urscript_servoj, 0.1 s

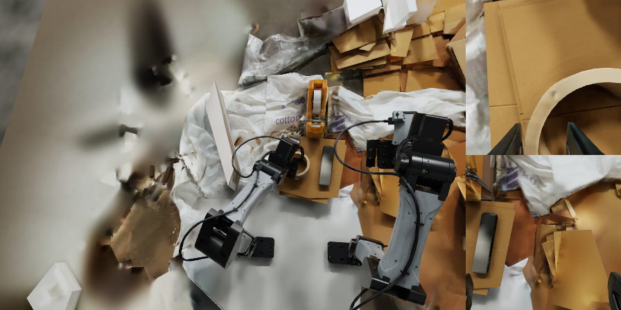R joints -13 76 99 -85 -6 -12, 267 -233 332, 47 1 -89, 0 -100 0, 98. L joints -28 84 50 -31 -5 -8, 300 48 97, 41 -12 -90, -32 -95 -2, 33. Camera 7 -14 1122, 29 24 -93, 7 -97 -23
servoj([-0.2285, 1.3274, 1.7230, -1.4918, -0.1089, -0.2036]) # right
rq_move(0) # right
servoj([-0.4845, 1.4694, 0.8766, -0.5444, -0.0837, -0.1415]) # left
rq_move(170) # left

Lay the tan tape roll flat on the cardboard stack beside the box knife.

servoj([-0.4561, 1.3424, 1.0619, -0.7728, -0.0613, -0.1104]) # left
rq_move(145) # left
